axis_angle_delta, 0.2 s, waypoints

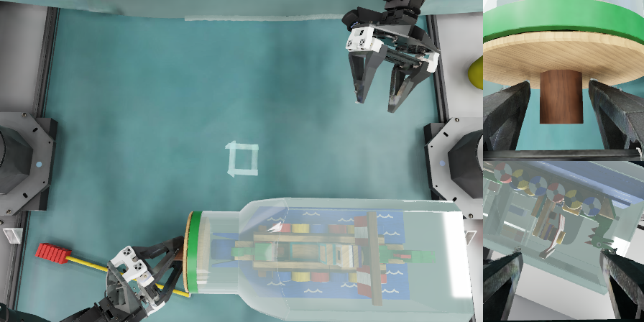R 90 -225 157, -89 23 -40, -7 -92 -38, 60. L -162 103 99, 60 -72 -35, -50 0 -86, 44. Camera -126 4 667, 21 -1 -98, 1 -100 1

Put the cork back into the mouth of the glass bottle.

right gripper: 6.0
left position: 0.0 0.0 0.0; rotation: -0.81 0.26 0.53 0.1; gripper: 4.6
